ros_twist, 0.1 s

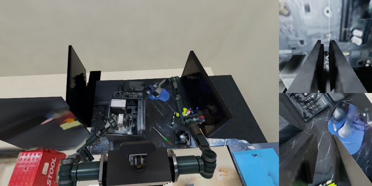R 657 -196 261, 32 22 -92, 75 -65 11, 16. L 385 217 38, 1 5 -100, -99 12 -1, 5. Camera -122 2 1393, 56 -3 -83, -6 -100 0

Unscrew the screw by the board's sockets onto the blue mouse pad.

right_twist: {linear: {x: 0.000, y: 0.000, z: 0.000}, angular: {x: 0.00, y: 0.00, z: 0.00}}
right_gripper: {position: 0.014}
left_twist: {linear: {x: 0.010, y: 0.003, z: 0.000}, angular: {x: 0.00, y: 0.07, z: 0.53}}
left_gripper: {position: 0.000}
